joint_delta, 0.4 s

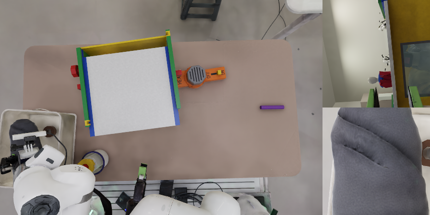R joints 57 56 23 -49 -25 143 77, 341 466 174, 24 62 -75, 13 -78 -61, 70. L joints -57 -17 -29 -165 99 102 -61, 281 65 173, 99 -16 1, 1 0 -100, 34. Camera 451 -5 845, 6 1 -100, -2 -100 -1

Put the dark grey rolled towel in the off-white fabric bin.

R501499498498500501501516 L500500500500500500500501
